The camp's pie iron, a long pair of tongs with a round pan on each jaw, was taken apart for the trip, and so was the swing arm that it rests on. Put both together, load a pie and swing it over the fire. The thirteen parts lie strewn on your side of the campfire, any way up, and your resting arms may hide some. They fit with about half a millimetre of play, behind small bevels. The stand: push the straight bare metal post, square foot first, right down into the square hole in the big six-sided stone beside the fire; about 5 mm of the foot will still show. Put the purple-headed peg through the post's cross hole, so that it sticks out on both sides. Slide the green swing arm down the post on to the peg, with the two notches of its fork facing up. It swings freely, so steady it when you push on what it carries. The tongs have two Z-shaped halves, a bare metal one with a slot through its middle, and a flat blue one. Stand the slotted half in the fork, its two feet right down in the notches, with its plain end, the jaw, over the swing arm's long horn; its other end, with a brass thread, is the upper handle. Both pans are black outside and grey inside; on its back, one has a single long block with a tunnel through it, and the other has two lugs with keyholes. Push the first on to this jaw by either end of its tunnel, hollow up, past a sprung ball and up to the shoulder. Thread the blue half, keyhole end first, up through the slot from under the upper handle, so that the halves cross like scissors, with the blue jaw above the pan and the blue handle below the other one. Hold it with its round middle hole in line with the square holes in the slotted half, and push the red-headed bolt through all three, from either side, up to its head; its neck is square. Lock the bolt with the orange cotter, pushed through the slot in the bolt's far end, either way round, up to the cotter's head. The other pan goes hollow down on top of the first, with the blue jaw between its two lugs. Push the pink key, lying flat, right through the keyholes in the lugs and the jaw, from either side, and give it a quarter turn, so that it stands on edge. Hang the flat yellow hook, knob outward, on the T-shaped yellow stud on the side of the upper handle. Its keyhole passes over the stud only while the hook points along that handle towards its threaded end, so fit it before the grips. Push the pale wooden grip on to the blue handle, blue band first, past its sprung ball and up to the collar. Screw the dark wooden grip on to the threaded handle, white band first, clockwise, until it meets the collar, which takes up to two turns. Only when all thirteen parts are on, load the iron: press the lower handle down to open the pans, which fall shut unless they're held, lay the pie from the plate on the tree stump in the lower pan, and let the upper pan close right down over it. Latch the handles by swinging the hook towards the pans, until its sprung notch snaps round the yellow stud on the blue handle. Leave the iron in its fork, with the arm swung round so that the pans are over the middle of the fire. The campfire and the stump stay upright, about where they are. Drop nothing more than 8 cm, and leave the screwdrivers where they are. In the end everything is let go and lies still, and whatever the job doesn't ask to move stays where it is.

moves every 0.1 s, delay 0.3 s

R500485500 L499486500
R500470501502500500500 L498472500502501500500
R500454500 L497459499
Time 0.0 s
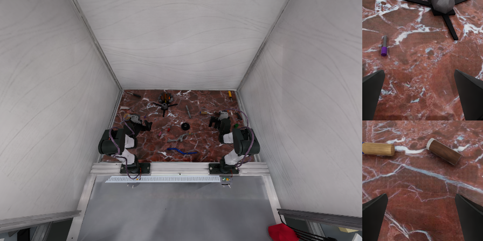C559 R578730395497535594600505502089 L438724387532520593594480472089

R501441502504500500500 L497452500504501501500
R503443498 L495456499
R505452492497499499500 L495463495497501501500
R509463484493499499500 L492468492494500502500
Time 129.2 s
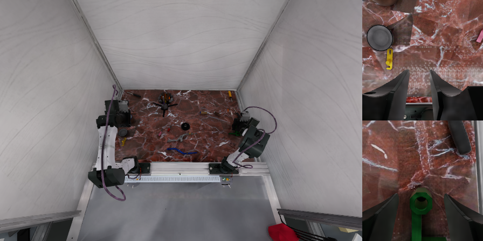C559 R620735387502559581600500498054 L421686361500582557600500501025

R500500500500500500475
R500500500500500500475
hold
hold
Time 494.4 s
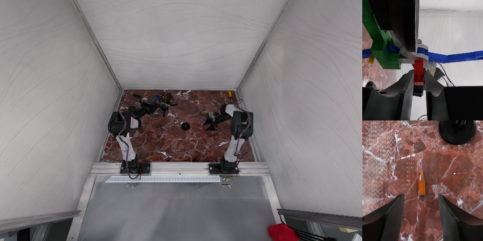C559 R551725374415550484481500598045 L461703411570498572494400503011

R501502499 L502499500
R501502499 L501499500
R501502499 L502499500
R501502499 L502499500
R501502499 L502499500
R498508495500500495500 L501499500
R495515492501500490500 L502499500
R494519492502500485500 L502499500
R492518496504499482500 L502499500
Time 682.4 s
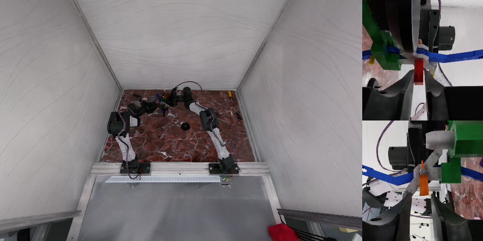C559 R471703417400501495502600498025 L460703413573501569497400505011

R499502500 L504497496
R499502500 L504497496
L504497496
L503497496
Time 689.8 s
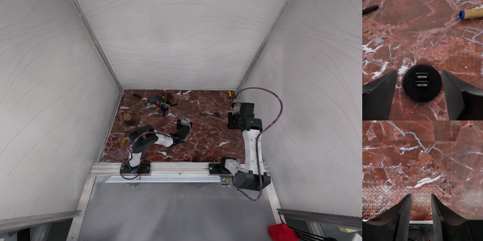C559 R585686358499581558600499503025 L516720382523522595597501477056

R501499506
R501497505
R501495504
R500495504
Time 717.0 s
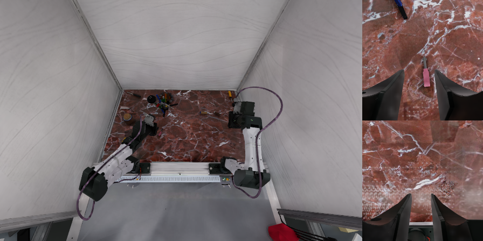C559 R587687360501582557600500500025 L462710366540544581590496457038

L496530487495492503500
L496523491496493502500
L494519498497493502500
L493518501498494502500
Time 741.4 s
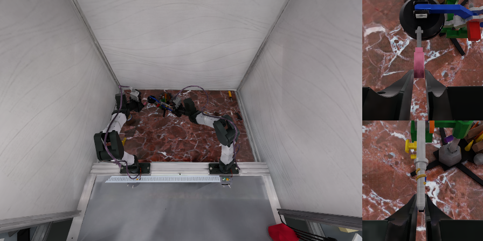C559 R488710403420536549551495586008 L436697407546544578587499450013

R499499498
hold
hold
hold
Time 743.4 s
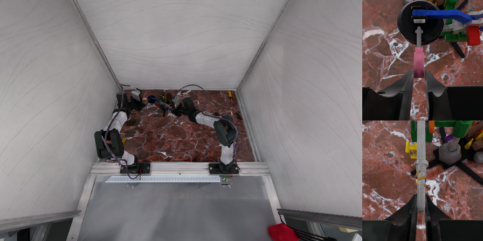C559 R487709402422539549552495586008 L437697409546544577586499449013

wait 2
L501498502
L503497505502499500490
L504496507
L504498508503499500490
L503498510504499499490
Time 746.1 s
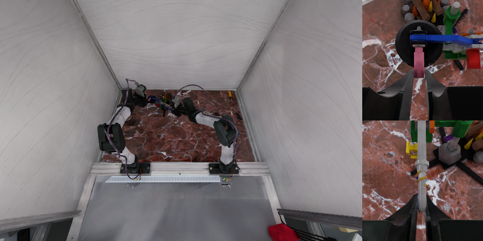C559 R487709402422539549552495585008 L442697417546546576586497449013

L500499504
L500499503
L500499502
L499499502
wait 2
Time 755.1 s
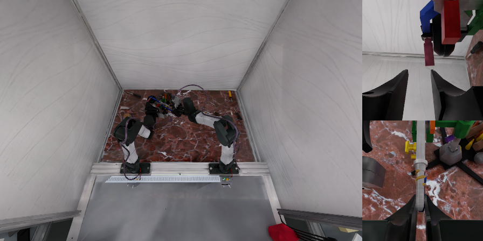C559 R487709402422539549551495586008 L446697410499491600499600509028

L497497486498500504500
L498495491499500502500
L499494497500500501500
L499496498
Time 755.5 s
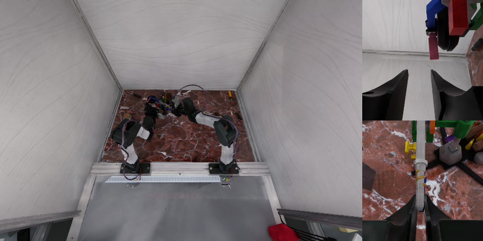C559 R487709402422539549551495586008 L446696407499491600499600509028

L499496498
L499496498
L499496498
L499496498
L499495498
L499495498
L499497499
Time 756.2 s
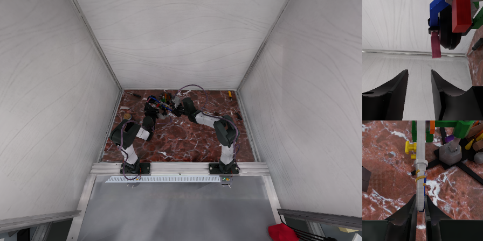C559 R487709402422539549551495586008 L446695407499491600499600509028

hold
L500503500
L501502499
L501502499
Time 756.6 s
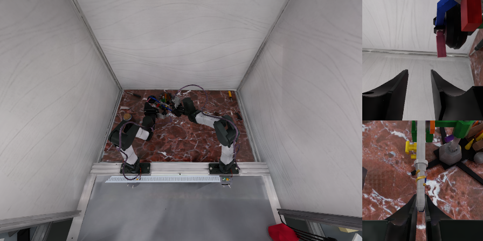C559 R487709402422539549551495586008 L446694406499490600499600510028

L500502499
hold
hold
hold
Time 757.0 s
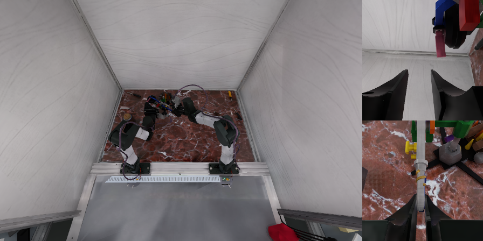C559 R487709402422539549551495586008 L446694406499491600498600509028

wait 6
R500500500500500500516
R500500500500500500516
R500500500500500500515
hold
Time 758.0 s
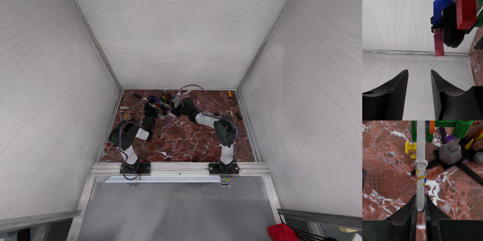C559 R487709402422539549551495586008 L445694406499491600498600509028

hold
hold
hold
hold
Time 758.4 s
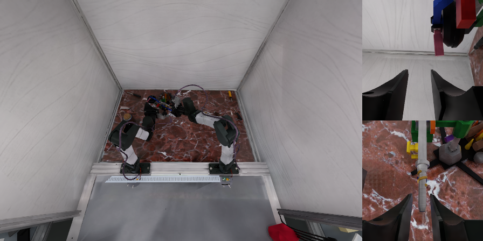C559 R487709402422539549551495586023 L445694406499491600498600509028

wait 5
R512504492498499499500
R524509483495499498500
R524507484496499499500
R528488486497502500500
R531469494500506502500
R539465490499509502500
R544468486497511500500
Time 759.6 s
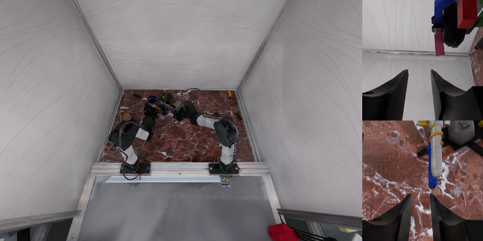C559 R492717397423546545551499586023 L445694406499491600498600509028

R543477486496511499500
R545485485494513497500
R548490484492514496500
R551492483491516495500
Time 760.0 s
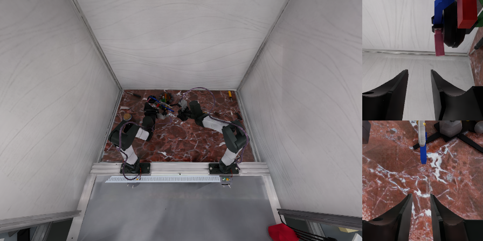C559 R501709393426544550556500583023 L445694406499491600498600509028

R553490483491517495500
R553490483491518495500
R554493482490518495500
R560486481489520495500
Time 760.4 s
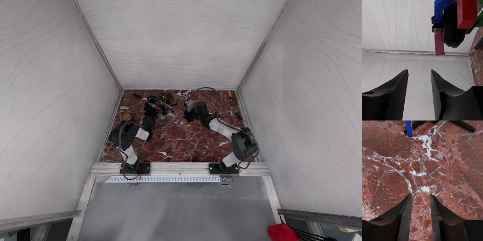C559 R513705389433549556565503576023 L445694406499491600498600509028

R565478481489522495500
R564479479489521495500
R559481479490520495500
R553485479490518495500
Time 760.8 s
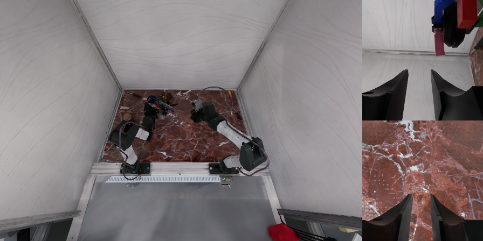C559 R528701385445555563577506563023 L445694406499491600498600509028

R538492484492512496500
R538491484492512496500
R540488483493513496500
R547484481493515496500
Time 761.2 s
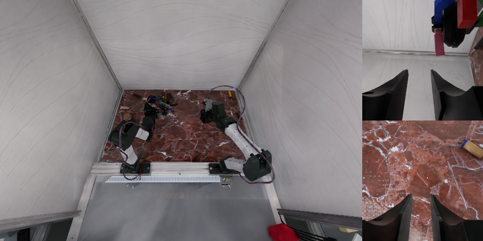C559 R544696380459562567588507547023 L445694406499491600498600509028

R550480479494516495500
R550482478493515494500
R549485476492513493500
R536490481493509494500
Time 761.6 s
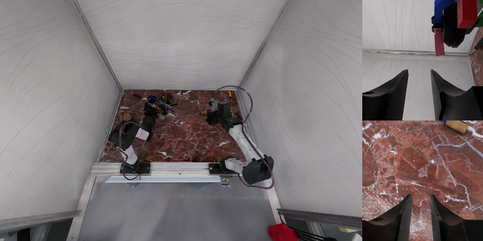C559 R555695376469569566593507536023 L445694406499491600498600509028

R536490479493509494500
R536489479493509495500
R539486479493510495500
R532486482495508496500
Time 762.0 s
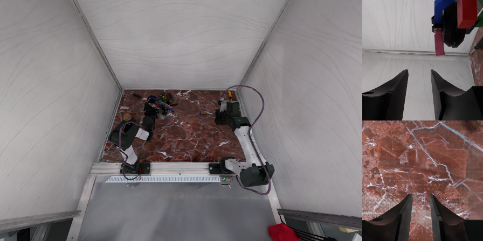C559 R568692371482574565598506521023 L445694406499491600498600509028

R524488482495506496500
R520491483495504497500
R521491484496505497500
R520490487497505497500
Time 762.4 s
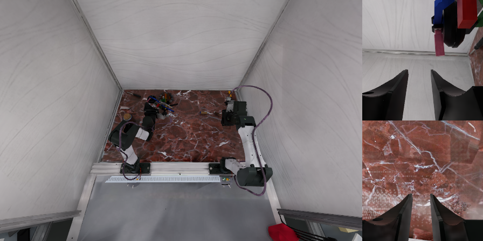C559 R578691368490578562599504511023 L445694406499491600498600509028

R515491489497503497500
R512490490498502497500
R513490490498502497500
R513490490498502497500
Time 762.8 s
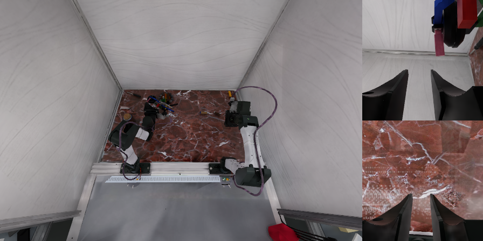C559 R583690365495581559600503505023 L445694406499491600498600509028

R513490490498502497500
R510491492499501497500
R508492493
R506493494
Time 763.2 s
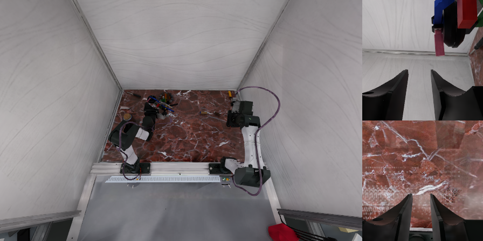C559 R585689363497581558600502502023 L445694406499491600498600509028

R505493495
R505493495
R505492495
R504493496
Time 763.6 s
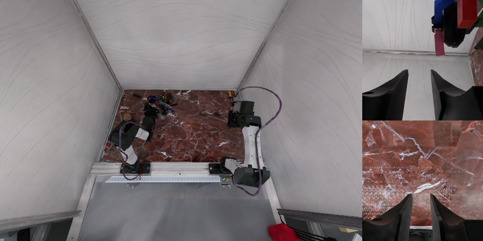C559 R586689363498582558600501502023 L445694406499491600498600509028

R502496497
R501499498
hold
hold
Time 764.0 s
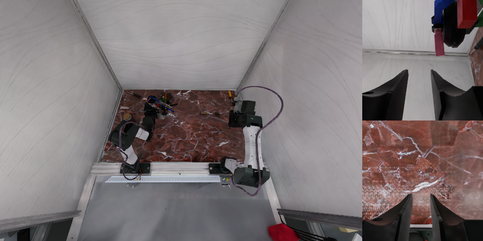C559 R587687362499582558600500502023 L445694406499491600498600509028

hold
L492507493494498498517
L483514486488496497517
L479516480483495495512
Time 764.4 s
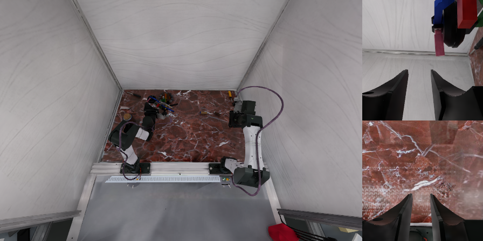C559 R588687361499582557600499502023 L445694406499491600498600509028

L478512479483493493500
L478506483484492491500
L479507487483492491500
L478514486481492492500
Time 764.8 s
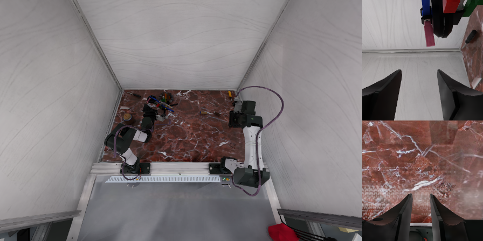C559 R588687361499582557600499502023 L443696402498499600499600501044

L477515484480491493500
L479514483480493492500
L481514482479494492500
L480514480479494491500
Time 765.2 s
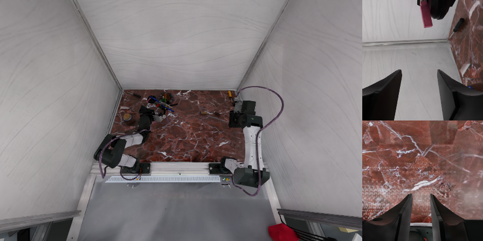C559 R588687361499582557600499502023 L439696397494512599506599488044

L480515479478494491500
L479516476476493490500
L479517473475493490500
L478517470474493490500
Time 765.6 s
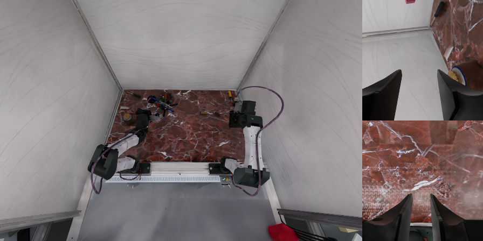C559 R588687361499582557600499502023 L433699392489529595513595472044

L477518466473492489500
L480518468475493490500
L484517472477494491500
L488515475480495492500
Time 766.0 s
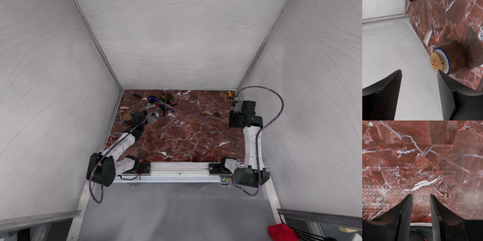C559 R588687361499582557600499502023 L426702385486549586522586454044

L489513477482496493500
L485512474480495493500
L481512471476495493500
L479513467474494491500
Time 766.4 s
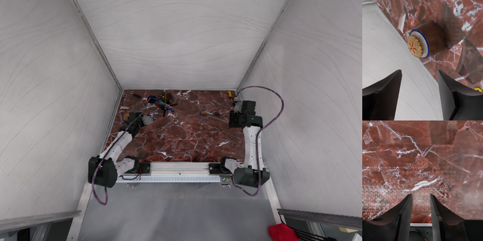C559 R588687361499582557600499502023 L421707379485566573530574440044

L479514464472494490500
L481515461471494489500
L482515459471495489500
L483514459471495489500
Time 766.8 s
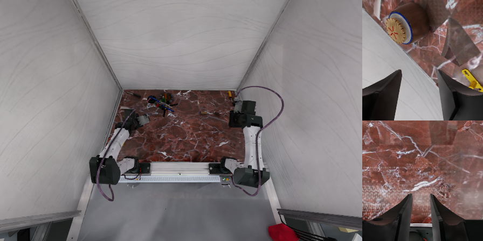C559 R588687362500582558600499502023 L414709373484579559539560430044

L484513458471495488500
L483512458471495489500
L484511459472495489500
L490508466478498491500
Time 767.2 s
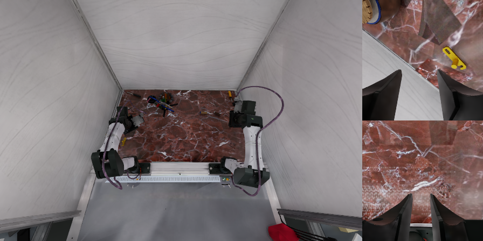C559 R588687362500582558600499502023 L406714364487592537550538423044

L495509471481498492500
L498509475485499492500
L498509478486498492500
L498508480488498493500
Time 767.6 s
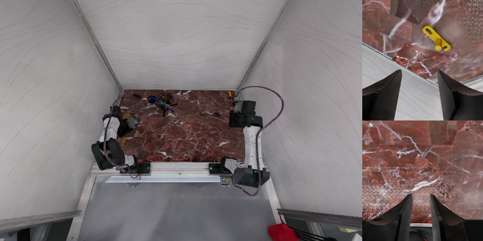C559 R588687362500582558600499502023 L399718355491599515558517421044

L501503485491499494500
L504503489493500495500
L505503490495500495500
L505506490495500496500
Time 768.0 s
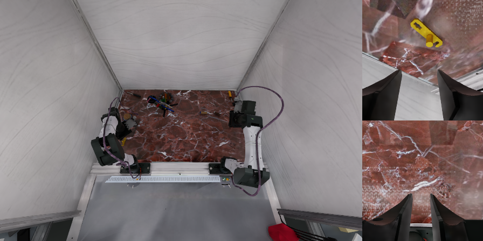C559 R588687362500582558600499502023 L397722352495600505561507421044

L505508490495500496500
L505511489495500496500
L505511488494500495500
L506509488494500495500
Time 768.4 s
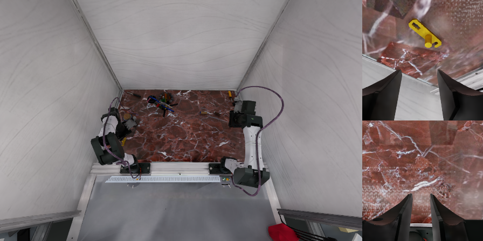C559 R588687362500582558600499502023 L397722352495600504561507421044

L505506489495500496500
L506504488495500496500
L506504488495500496500
L506503487495500496500
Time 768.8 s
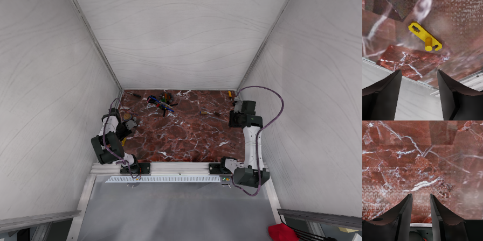C559 R588687362500582558600499502023 L397724352495600504561506421044

L506503488495500496500
L505502490496500496500
L504501492496500497500
L502501495497501498500
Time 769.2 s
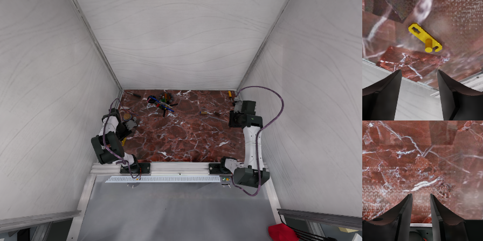C559 R588687362500582558600499502023 L397725351496600504561506421044

L501500498
hold
L499499502
L499499502
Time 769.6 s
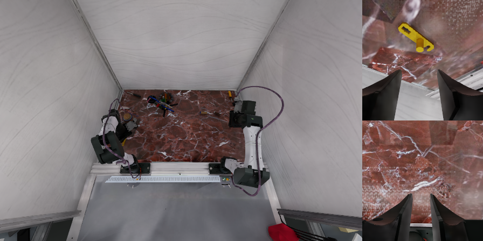C559 R588687362500582558600499502023 L398725349499600500561500421044

L499499503
L499499503
L499499502
L499499502
L499499502
L499499502
L499499502
L499499502
L499499502
L499499502
L499499502
L499499502
L498506502
L497514502
L496521501501499500500
L496526498
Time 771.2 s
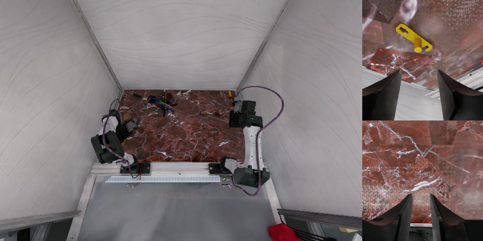C559 R588687362500582558600499502023 L398725349499600499561500421044

L498523496
L500519496
L501517497
L502514496
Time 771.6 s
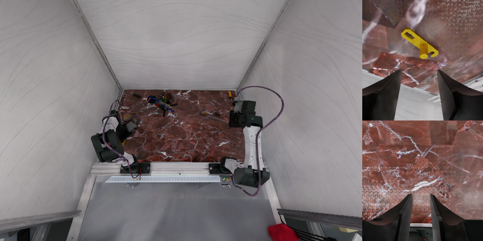C559 R588687362500582558600499502023 L397730350499600501561502421044

L502515495
L502515495
L503515494
L503516493
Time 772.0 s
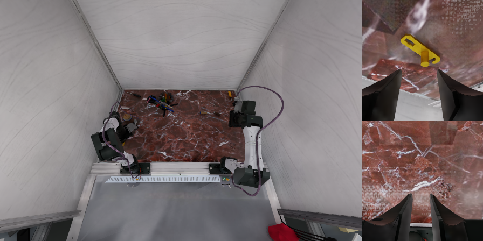C559 R588687362500582558600499502023 L396733350498600502561502421044

L503516493
L503515494
L503512493
L503509494
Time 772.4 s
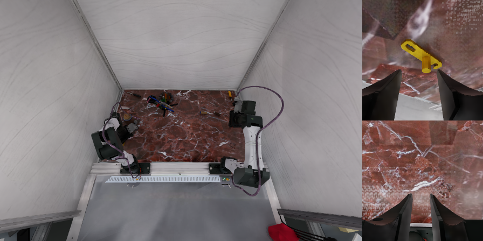C559 R588687362500582558600499502023 L396735351498600502561503421044

L503507493
L503507492
L504507492
L504507491
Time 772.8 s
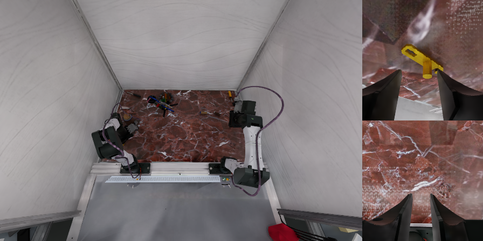C559 R588687362500582558600499502023 L396737351498600502561503421044

L504506492
L502504495
L501502498
hold
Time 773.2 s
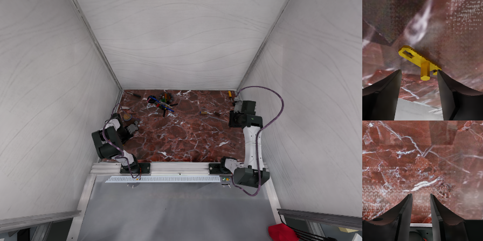C559 R588687362500582558600499502023 L396738350499600501561502421044

hold
hold
L500500500501500501460
L500500500500500501460
